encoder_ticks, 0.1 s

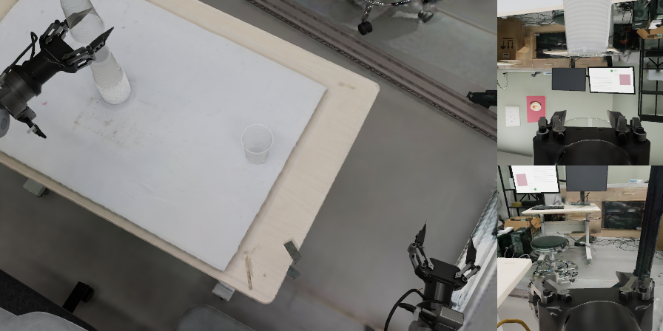R joints -77 81 33 114 7 -24 -7, 535 -214 147, 95 13 -28, 14 -99 0, 88. L joints 80 -8 -21 -72 88 29 -35, 557 578 281, 97 -26 -1, 26 97 0, 63. Camera 120 10 1271, 29 16 -94, 47 -88 0
1171,2972,2422,3350,2124,1774,1963,88,2958,1954,1814,1224,3053,2383,1651,63

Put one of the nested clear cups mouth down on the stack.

1171,2972,2422,3350,2124,1774,1963,88,2874,1877,1854,1267,3125,2369,1639,61
